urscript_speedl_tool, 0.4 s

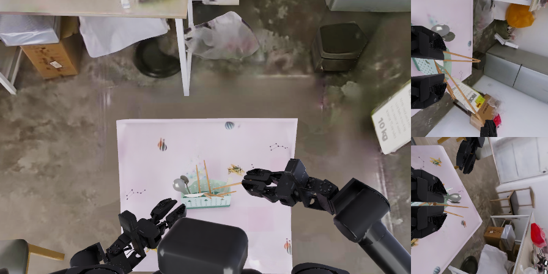R 115 1000 348, -79 49 36, 46 7 89, 5. L -104 1102 299, 61 31 73, 78 -38 -49, 25. Camera 1359, -1 90 44, 100 1 0

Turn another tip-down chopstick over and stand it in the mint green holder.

speedl(in_tool([0.048, -0.013, -0.021, 0.17, 0.25, 0.60]), a=5) # right
rq_move(255) # right
speedl(in_tool([0.038, 0.001, -0.013, -0.04, 0.22, -0.50]), a=5) # left
rq_move(175) # left
